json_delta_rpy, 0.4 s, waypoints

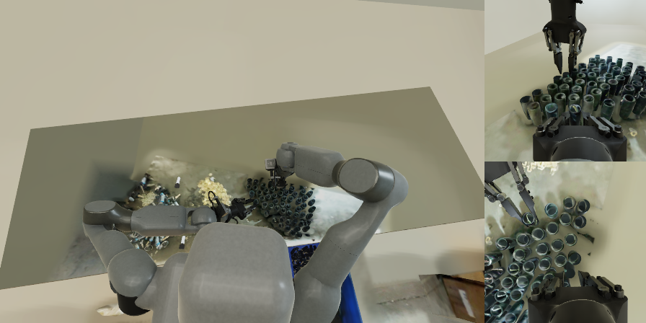R 454 -173 59, 1 0 -100, 99 17 1, 29. L 364 -83 41, 50 -69 -53, -81 -59 0, 22. Camera 31 -38 1190, 42 3 -91, 10 -99 2

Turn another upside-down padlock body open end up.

{"right": {"position": {"x": 0.0, "y": 0.0, "z": -10.0}, "rotation": {"roll": 0.2, "pitch": -0.4, "yaw": 0.5}, "grip": 0.32}, "left": {"position": {"x": 2.0, "y": 0.2, "z": -2.0}, "rotation": {"roll": 0.0, "pitch": 0.0, "yaw": 0.2}, "grip": 0.00}}
